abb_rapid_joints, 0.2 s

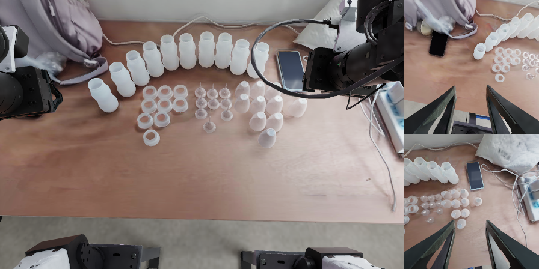R joints 2 79 74 -54 4 8, 346 -228 212, 52 -5 -85, -12 -99 -1, 53. L joints 12 67 70 -63 0 0, 272 289 229, 49 11 -86, 21 -98 0, 52. Camera 50 -10 564, 43 2 -90, 4 -100 -1
T_ROB_R: MoveAbsJ [2.2,79.2,74.1,-53.6,4.1,8.1], vmax, fine, tool0;
T_ROB_R: g_MoveTo 52.9;
T_ROB_L: MoveAbsJ [11.9,67.0,70.5,-63.4,-0.1,-0.1], vmax, fine, tool0;
T_ROB_L: g_MoveTo 52.4;

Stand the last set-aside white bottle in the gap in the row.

T_ROB_R: MoveAbsJ [-2.1,72.6,70.4,-57.3,1.5,5.0], vmax, fine, tool0;
T_ROB_R: g_MoveTo 52.2;
T_ROB_L: g_MoveTo 52.9;
